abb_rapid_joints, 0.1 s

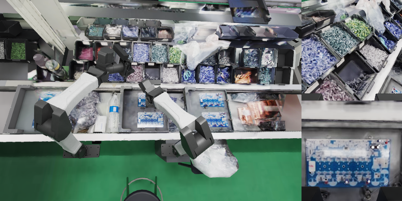R joints 33 95 63 -46 10 31, 257 -123 160, 28 -3 -96, 1 -100 3, 24. L joints -25 108 85 -9 28 8, 441 -5 268, 48 -74 -47, -79 -60 14, 18. Camera 36 -67 956, 31 -6 -95, -1 -100 6
T_ROB_R: MoveAbsJ [32.5,94.6,63.4,-45.6,10.1,30.8], vmax, fine, tool0;
T_ROB_R: g_MoveTo 24.1;
T_ROB_L: MoveAbsJ [-24.5,108.5,84.5,-8.6,28.5,7.6], vmax, fine, tool0;
T_ROB_L: g_MoveTo 18.2;

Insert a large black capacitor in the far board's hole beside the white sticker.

T_ROB_R: MoveAbsJ [33.4,92.5,65.4,-47.0,10.7,32.2], vmax, fine, tool0;
T_ROB_R: g_MoveTo 23.7;
T_ROB_L: MoveAbsJ [-24.8,112.6,91.9,-12.1,20.4,2.5], vmax, fine, tool0;
T_ROB_L: g_MoveTo 18.4;
